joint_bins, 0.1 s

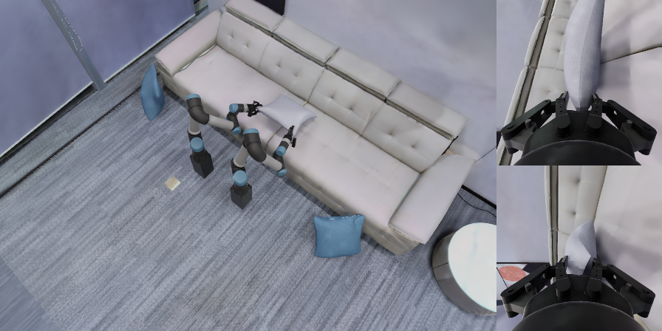R joints -219 -73 129 -217 -37 69, 607 -321 594, 95 25 -20, -16 -14 -98, 46. L joints -214 -81 124 -195 -85 64, 598 31 598, 78 -42 -46, -56 -14 -82, 45. Camera -813 -1030 2933, 35 30 -89, 64 -76 0

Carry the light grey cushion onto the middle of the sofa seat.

129 134 127 119 128 131 19 129 132 129 120 128 130 31
